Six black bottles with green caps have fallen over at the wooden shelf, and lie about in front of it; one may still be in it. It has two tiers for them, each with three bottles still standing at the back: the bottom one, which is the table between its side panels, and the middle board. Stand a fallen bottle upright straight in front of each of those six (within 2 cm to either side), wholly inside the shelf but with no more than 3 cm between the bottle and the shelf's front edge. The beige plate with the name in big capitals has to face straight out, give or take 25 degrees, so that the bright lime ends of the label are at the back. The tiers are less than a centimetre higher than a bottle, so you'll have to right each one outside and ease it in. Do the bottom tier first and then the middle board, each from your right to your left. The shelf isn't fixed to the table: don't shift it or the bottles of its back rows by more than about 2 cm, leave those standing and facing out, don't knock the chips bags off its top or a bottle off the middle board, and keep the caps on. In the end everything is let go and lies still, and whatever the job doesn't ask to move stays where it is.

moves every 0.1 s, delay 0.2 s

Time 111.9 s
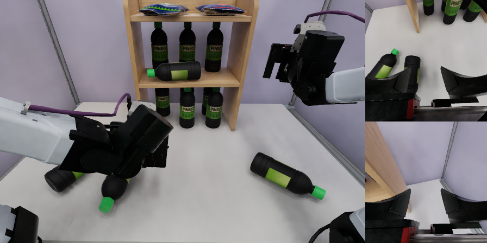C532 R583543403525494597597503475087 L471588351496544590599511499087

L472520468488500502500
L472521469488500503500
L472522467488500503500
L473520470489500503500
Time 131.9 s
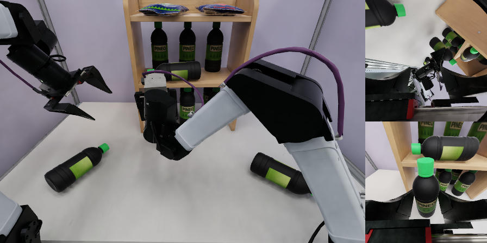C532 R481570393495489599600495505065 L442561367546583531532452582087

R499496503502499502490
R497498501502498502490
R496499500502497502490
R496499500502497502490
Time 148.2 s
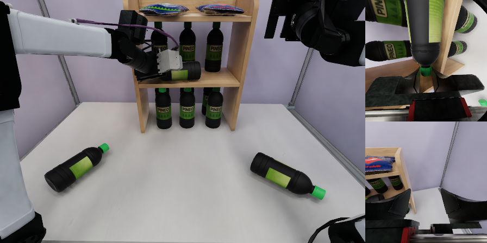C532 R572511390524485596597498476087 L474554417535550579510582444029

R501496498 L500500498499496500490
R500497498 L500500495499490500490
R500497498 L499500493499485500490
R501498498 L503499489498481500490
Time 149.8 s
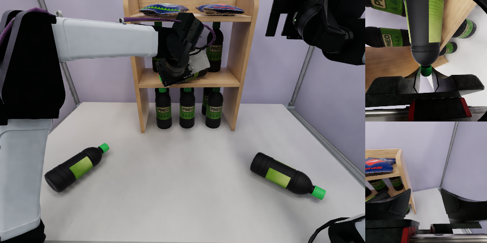C532 R572510389524484596597498476087 L486554406490550586537582457029

L504501490499492502490
L504501492499494501490
L505500494499496501490
L508500494499496501490
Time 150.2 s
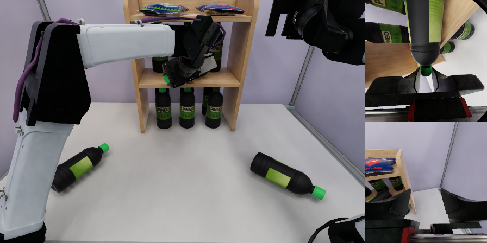C532 R572510389524484596597498476087 L489554404480550585542582462029

L509500495499497501490
L509500496
L510500497
L508500497
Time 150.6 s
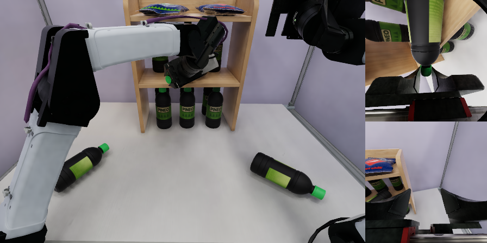C532 R572510389524484596597498476087 L491554403477550584544582463029

L507500497
L506500497
L506500497
L506500497
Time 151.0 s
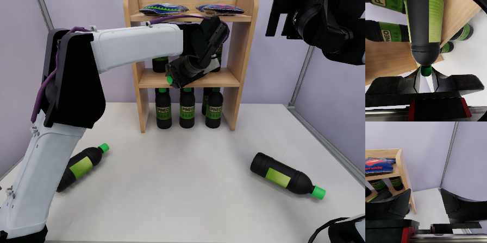C532 R572510389524484596597498476087 L491554403476550583544582464029

L506500497
L505500497
L505500497
L503500498
L502500499
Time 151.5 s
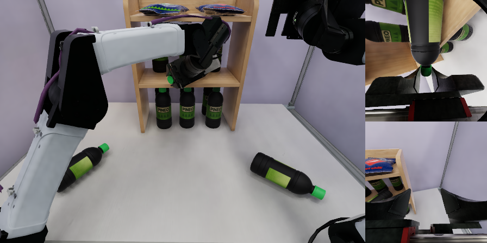C532 R572510389524484596597498476087 L492554403476550583544582464029

hold
hold
hold
L500500500500500500540
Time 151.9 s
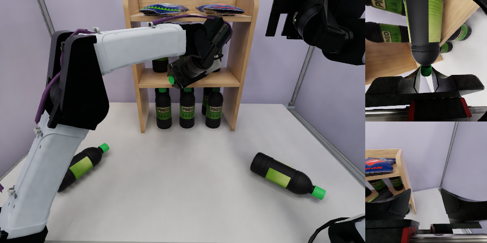C532 R572510389524484596597498476087 L493554403476550583543582463029

L499500500500500500540
L499500500500500500540
L497501501500499501515
L496497494500498501511
L498494486499498500507
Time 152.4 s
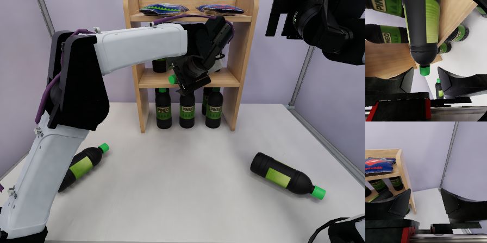C532 R572510389524484596597498476087 L494554402478550584543582463070

L503488476498501495500
L508482467497503490500
L507478474496507483500
L501472483496509477500
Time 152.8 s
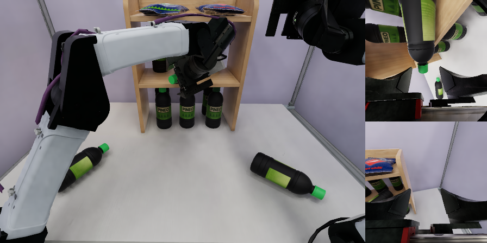C532 R572510389524484596597498476087 L496555399479552583543581460078

L495470493497510473500
L494471501498510471500
L496475508499510469500
L501479511500511469500
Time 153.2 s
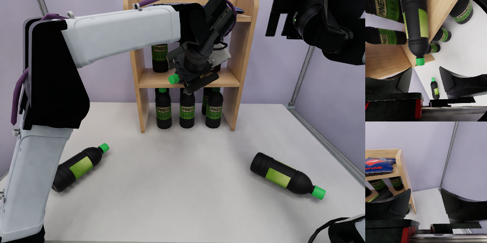C532 R572510389524484596597498476087 L499549393496559581552570451079

L507481511502512469500
L511480511503513468500
L509482511505512471500
L506483510506510475500
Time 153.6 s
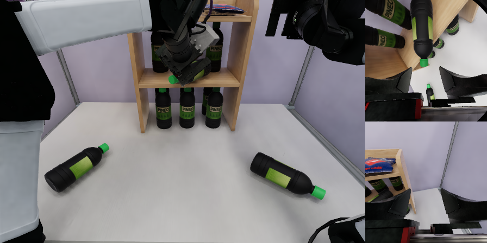C532 R572510389524484596597498476087 L497547395518560578563554444079

L503485509506508478500
L502485508506507482500
L500486506506505484500
L499485505506504487500
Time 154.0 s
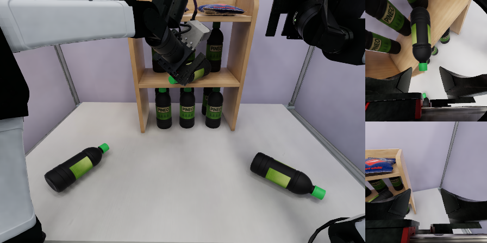C532 R572510389524484596597498476087 L498548398535555576567542439079

L498484503505502490500
L498481502505501492500
L497482502505500493500
L495483501504499494500
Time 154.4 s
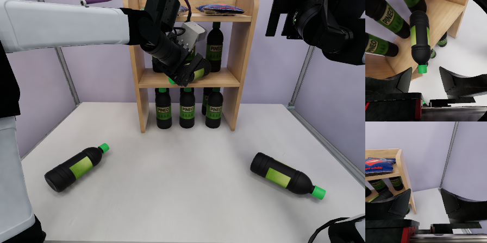C532 R572510389524484596597498476087 L499549399542552575567538436079

L494484501504499495500
L494485501503499495500
L496489501503499497500
L499497501
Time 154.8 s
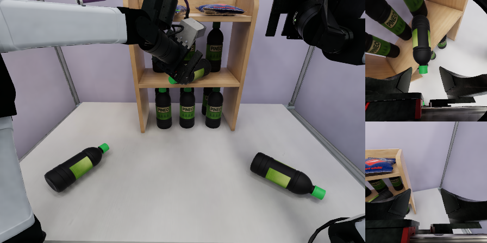C532 R572510389524484596597498476087 L498546399544548576568537437079

L501504500
L501507500
L501506500
L501505500
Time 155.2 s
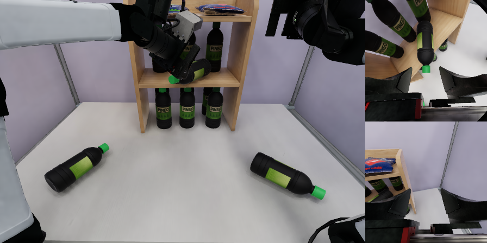C532 R572510389524484596597498476087 L497543399545545577570536439079

L501505500
L501505500
L501504500
L501505500
L501504500
L505505506499501498500
L509507513500501496500
L515513525500501494500
L517516532501500493500
L517514535501500492500
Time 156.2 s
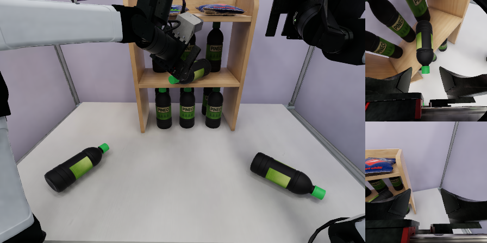C532 R572510389524484596597498476087 L498545400545545577570536438079

L513504531503499492500
L511493527504499493500
L511489522504500494500
L511490519504501496500
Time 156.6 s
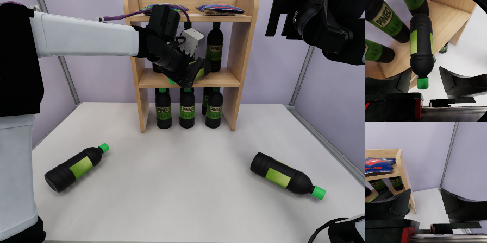C532 R572510389524484596597498476087 L502555408546547576571532437079

L508494517503500497500
L505496515
L504496514502500499500
L503495512
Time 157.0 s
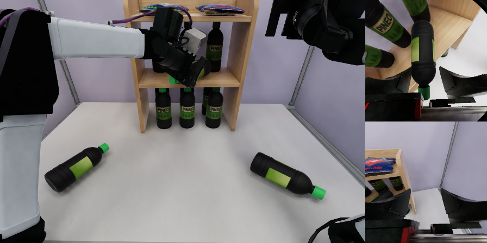C532 R572510389524484596597498476087 L505555412547545576572531438079

L503494512
L503495512
L502494511
L501494510
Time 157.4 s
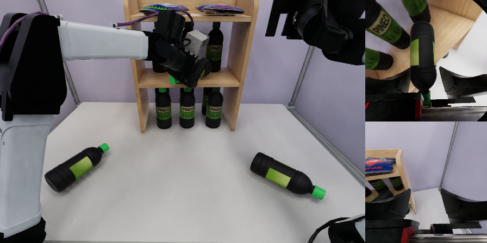C532 R572510389524484596597498476087 L506556414547545576572531438079

L500494508
L500493507502500499460
L499493506502500499460
L500495505501500499460
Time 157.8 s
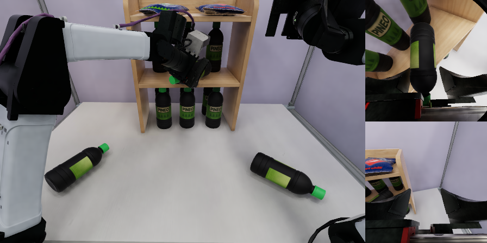C532 R572510389524484596597498476087 L507556415547544577572531438074

L500497504501500500460
L499497504501499500460
L499497504501499500460
L499496503
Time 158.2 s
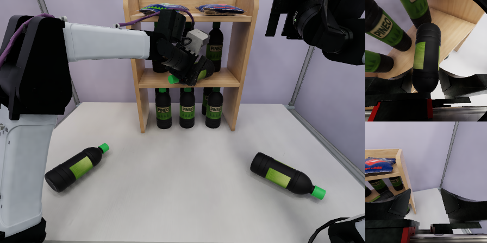C532 R572510389524484596597498476087 L507556415547544576572531438066

L499497503
L499497502
L499497501
L499497501
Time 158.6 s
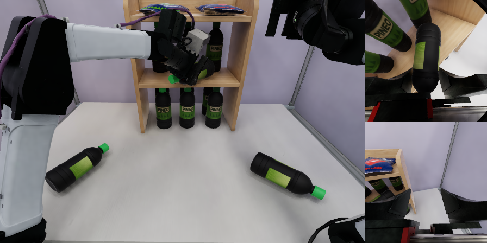C532 R572510389524484596597498476087 L507556416547544576572531438066

L499497501
L499497501
L499497501
L499497501
L499497501
L499497501
L499497501
L499497501
L500486502504500497490
L501476504507499495490
L501463497509498493490
L501450489512496490490
L501445487513496489490
L500443473510493487490
L501440460508492485490
L502437450507492484490
L506437457508495485490
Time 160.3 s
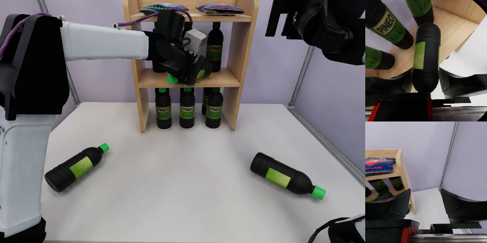C532 R572510389524484596597498476087 L505555414544544578575529441066

R497503498 L506436456506493482490
R493506496500499500500 L502437457503490479490
R493507496 L498445459501489479490
R484515490500497501500 L493447461499487479490
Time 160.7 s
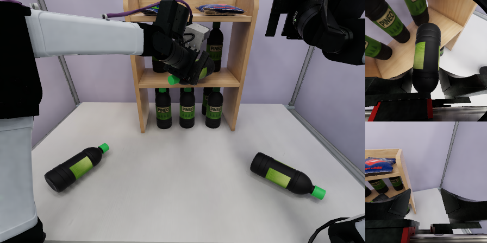C532 R572510389524484596597498476087 L507551403542544579580523444066

R477519484501495502500 L494448463498487478490
R475519481501495502500 L495451466498488479490
R474517479502494502500 L496454470497489479490
R475514480503495503500 L495453474497490479490
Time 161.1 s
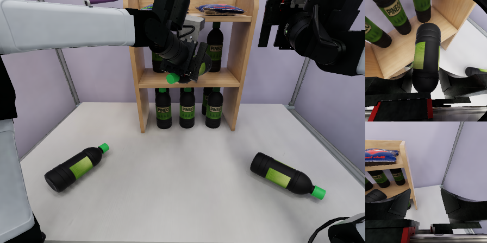C532 R566518388520488597598496480087 L504547394538547579587510452066

R473519480502494503500 L495450477497490479490
R481512485502496503500 L497447482502492481490
R482512485502496504500 L497445483502492481490
R481513484502496504500 L497447483501492480490
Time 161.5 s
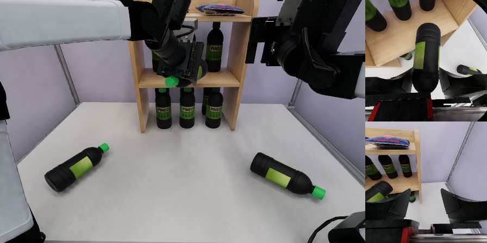C532 R557526382512491599599495488087 L502548388534555576592497461066

R473519481501493505500 L496449482499491480490
R479514485501495504500 L498451484501493482490
R480514486501495505500 L497455485500493482490
R479514485501495505500 L496458485499493482490
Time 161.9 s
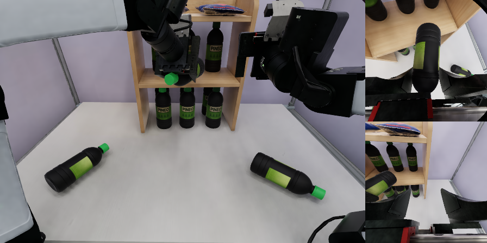C532 R549533378505494600600494495087 L501546385533559574594487469066

R473520481500493505500 L495460484497493481490
R479515485500494505500 L496459487499494483490
R480514485501494506500 L496461487499494483490
R479515485501494506500 L496463486498494482490
